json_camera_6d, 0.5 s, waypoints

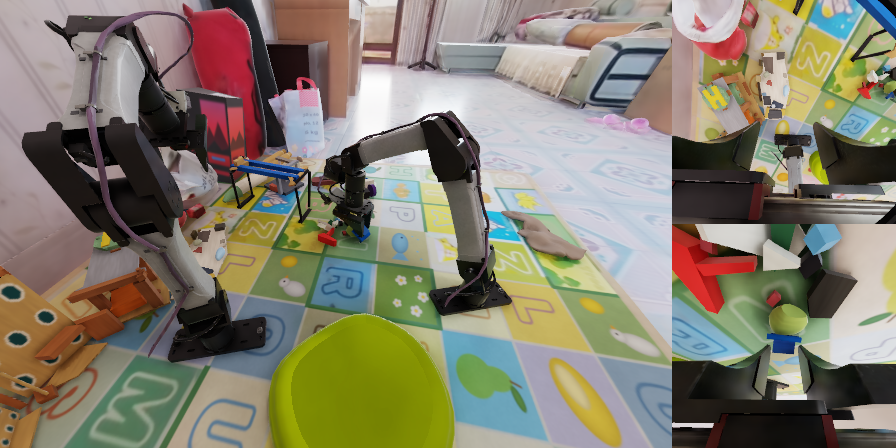R 86 16 786, 0 78 63, 52 -54 67, 44. L -352 -133 558, -10 41 91, 98 -12 16, 87. Camera 550, 0 -78 -63
{"right": {"position": [0.086, 0.016, 0.786], "rotation": [-0.856, -0.326, 0.400, 0.516, -0.539, 0.666], "gripper": 0.044}, "left": {"position": [-0.352, -0.133, 0.558], "rotation": [-0.173, -0.903, 0.392, 0.980, -0.118, 0.160], "gripper": 0.087}}

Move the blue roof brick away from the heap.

{"right": {"position": [0.087, 0.017, 0.786], "rotation": [-0.856, -0.323, 0.402, 0.516, -0.538, 0.666], "gripper": 0.028}, "left": {"position": [-0.352, -0.133, 0.558], "rotation": [-0.173, -0.903, 0.392, 0.980, -0.119, 0.160], "gripper": 0.087}}
